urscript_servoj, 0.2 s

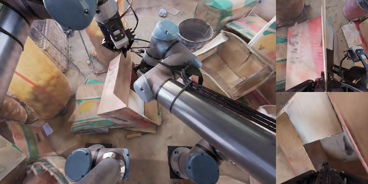R joints -48 -84 -115 -62 102 72, 403 1 410, -1 25 -97, 48 85 21, 0. L joints -89 -82 -90 -97 79 184, 435 78 570, 0 -19 -98, -3 -98 19, 5. Camera 82 0 945, 42 3 -91, 3 -100 -1
servoj([-0.8439, -1.4724, -2.0034, -1.0752, 1.7730, 1.2552]) # right
rq_move(254) # right
servoj([-1.5486, -1.4298, -1.5771, -1.6966, 1.3768, 3.2071]) # left
rq_move(242) # left

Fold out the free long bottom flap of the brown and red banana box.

servoj([-0.8417, -1.4674, -2.0666, -0.9909, 1.8078, 1.2754]) # right
rq_move(255) # right
rq_move(255) # left
